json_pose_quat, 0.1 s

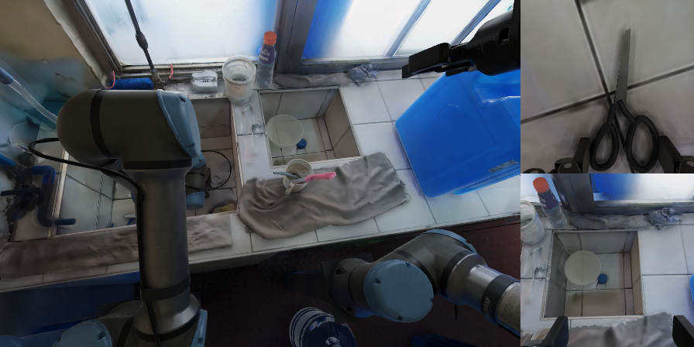R 371 -375 428, 51 -1 -86, -4 -100 -1, 87. L 460 115 -288, 1 1 -100, 95 -32 0, 62. Camera 84 15 740, 38 -14 -92, -18 -98 8
{"right": {"position": [0.371, -0.375, 0.428], "rotation": [0.001, 0.964, -0.018, 0.265], "gripper": 0.087}, "left": {"position": [0.460, 0.115, -0.288], "rotation": [0.001, -0.811, -0.585, -0.004], "gripper": 0.062}}

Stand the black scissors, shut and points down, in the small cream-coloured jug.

{"left": {"position": [0.462, 0.117, -0.246], "rotation": [-0.002, -0.811, -0.585, -0.002], "gripper": 0.052}}
